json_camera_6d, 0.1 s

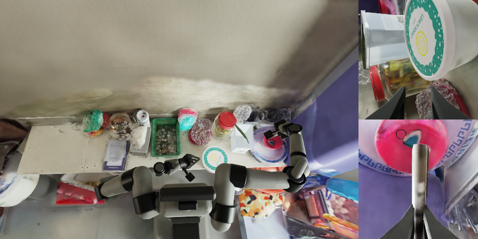R 619 80 1240, 28 29 91, -32 -87 38, 8. L 106 242 1216, 84 -6 54, -42 55 72, 25. Camera 1350, 1 -47 -89
{"right": {"position": [0.619, 0.080, 1.240], "rotation": [-0.904, 0.399, 0.153, -0.320, -0.869, 0.377], "gripper": 0.008}, "left": {"position": [0.106, 0.242, 1.216], "rotation": [0.342, 0.834, -0.434, -0.424, 0.549, 0.720], "gripper": 0.025}}

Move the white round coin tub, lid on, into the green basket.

{"right": {"position": [0.624, 0.085, 1.243], "rotation": [-0.904, 0.396, 0.161, -0.310, -0.867, 0.389], "gripper": 0.000}, "left": {"position": [0.107, 0.244, 1.217], "rotation": [0.347, 0.834, -0.430, -0.423, 0.548, 0.722], "gripper": 0.026}}
